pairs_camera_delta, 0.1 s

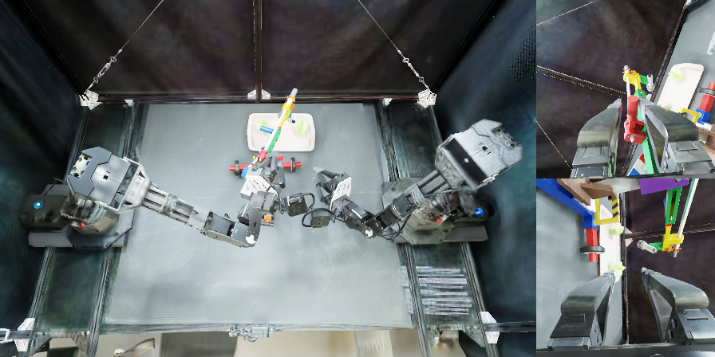R 135 -12 945, -59 -61 53, 1 -67 -74, 28. L 23 -54 842, 36 -82 44, 36 55 75, 19. Camera 974, 2 -41 -91

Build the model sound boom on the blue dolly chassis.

R: position x=+0 y=+0 z=+0 rotation rx=+0.0 ry=-0.1 rz=+0.0 grip=+1 | L: position x=+1 y=+5 z=-3 rotation rx=-0.5 ry=-0.2 rz=+0.2 grip=-19
